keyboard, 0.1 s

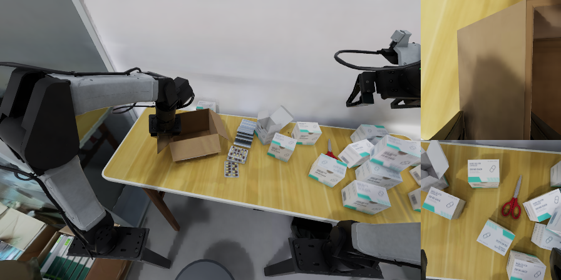R 377 262 327, 4 89 45, 100 1 -10, 98. L -182 470 423, -28 93 22, 95 23 21, 47. Camera 570, -2 76 64, 100 3 0

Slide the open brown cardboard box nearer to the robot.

L> a12 r1 s12 e2 x6
